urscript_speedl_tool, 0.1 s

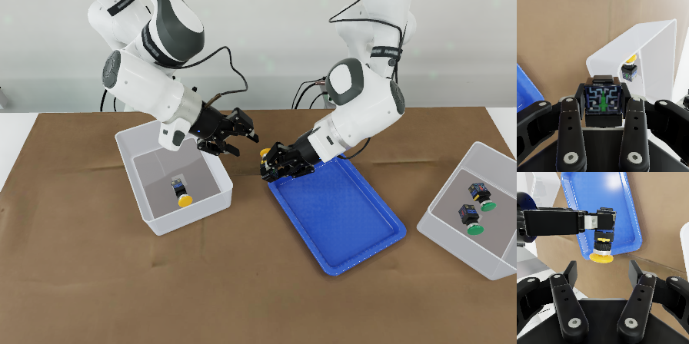R -18 648 527, 70 71 8, -71 70 -9, 63. L 42 707 486, -70 71 -5, -71 -70 -7, 39. Camera 874, 2 82 57, 100 -2 0

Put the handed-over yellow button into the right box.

speedl(in_tool([-0.005, -0.002, -0.001, 0.00, 0.00, 0.00]), a=5) # right
rq_move(71) # right
speedl(in_tool([0.000, 0.000, 0.000, 0.00, 0.00, 0.00]), a=5) # left
rq_move(254) # left
